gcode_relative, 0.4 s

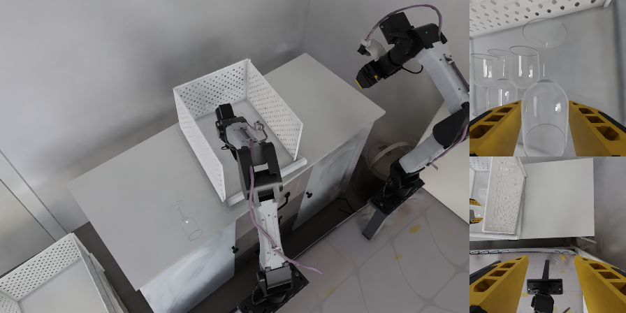R 271 -326 346, 44 -1 -90, -2 -100 0, 65. L 440 42 99, 16 -44 -88, -95 18 -26, 57. Camera -193 575 1169, 47 -37 -80, -61 -79 0

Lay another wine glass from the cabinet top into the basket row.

T1 G91 G1 X0.0 Y0.0 Z0.0 A0.0 B0.0 C0.0 S64.6
T2 G91 G1 X0.9 Y-0.7 Z-6.5 A-0.1 B0.1 C0.1 S51.8
